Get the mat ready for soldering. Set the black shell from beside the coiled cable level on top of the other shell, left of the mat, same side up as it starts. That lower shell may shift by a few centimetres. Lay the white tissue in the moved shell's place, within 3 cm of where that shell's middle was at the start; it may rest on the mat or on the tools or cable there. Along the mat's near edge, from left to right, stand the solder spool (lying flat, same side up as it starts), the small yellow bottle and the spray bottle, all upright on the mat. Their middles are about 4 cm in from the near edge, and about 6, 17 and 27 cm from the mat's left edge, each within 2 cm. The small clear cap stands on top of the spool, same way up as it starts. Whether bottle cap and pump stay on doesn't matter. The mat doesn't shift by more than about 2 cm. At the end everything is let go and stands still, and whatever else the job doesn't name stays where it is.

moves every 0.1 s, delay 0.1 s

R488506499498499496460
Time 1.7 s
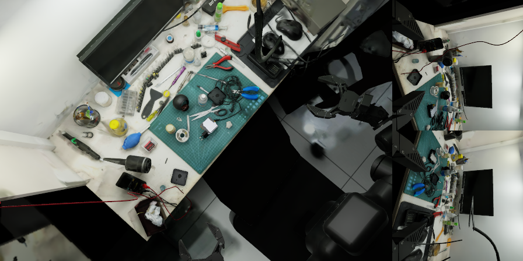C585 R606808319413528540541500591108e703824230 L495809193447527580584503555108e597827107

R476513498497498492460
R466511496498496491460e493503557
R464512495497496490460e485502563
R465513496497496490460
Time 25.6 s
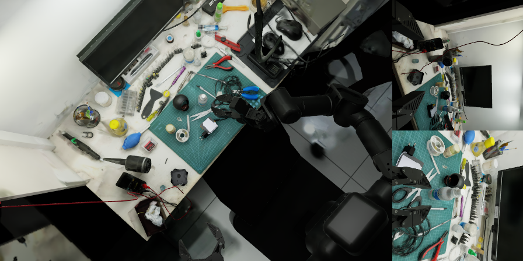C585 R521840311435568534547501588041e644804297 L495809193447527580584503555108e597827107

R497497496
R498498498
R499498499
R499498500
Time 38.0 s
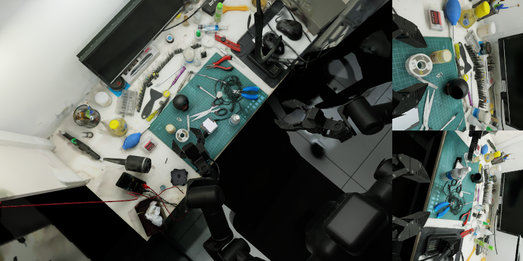C585 R585829300433566533544500590069e710783291 L486853280456567559580499560082e538822164

L498507501
L499507501
L499506501
L499504500
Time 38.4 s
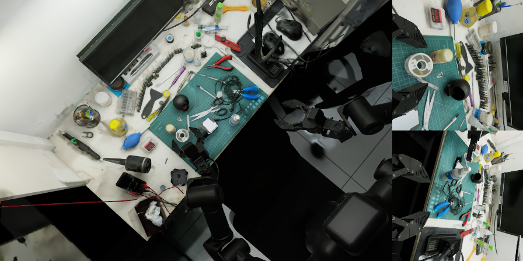C585 R585829300433566533544500590069e710783291 L486855281456567559580499560082e538822164

Le497498497
hold
hold
hold
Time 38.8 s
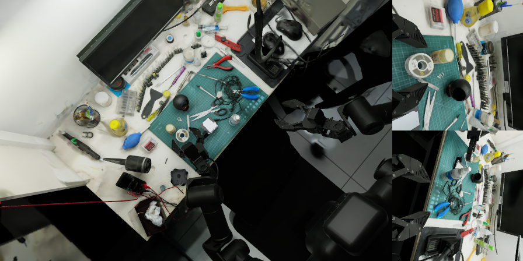C585 R585829300433566533544500590069e710783291 L486856281456567559580500560082e538822163

hold
L500500500500500500460
L500500500500500500460
L500500500500500500460
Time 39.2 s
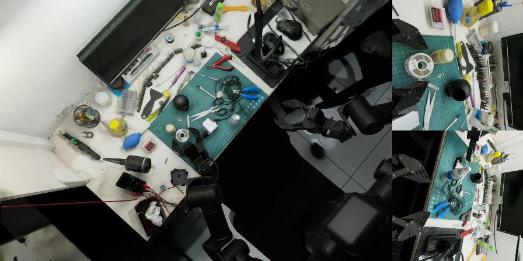C585 R585829300433566533544500590069e710783291 L486856281456567559580500560064e538822163

L500500500500500500460
L500500500500500500460
L500500500500500500460
hold
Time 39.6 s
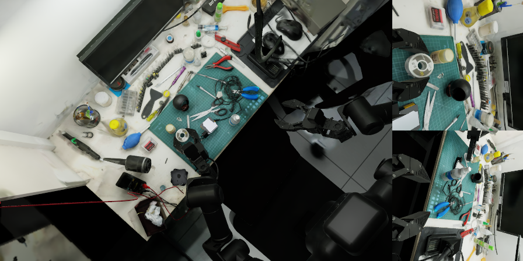C585 R585829300433566533544500590069e710783291 L486856281456567559580500560055e538822163

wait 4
L506489493
L511479486
L516478480
L520484476
L523488475
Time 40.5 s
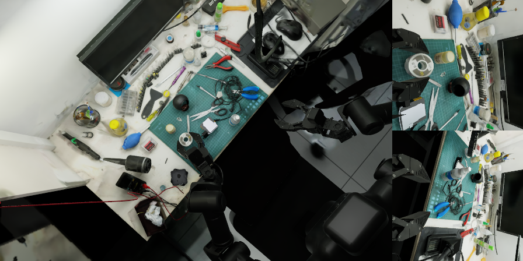C585 R585829300433566533544500590069e710783291 L491849275456568559580500560055e539824159

L524494474
L524500474
L523504476500501500490
L516502483e505503478
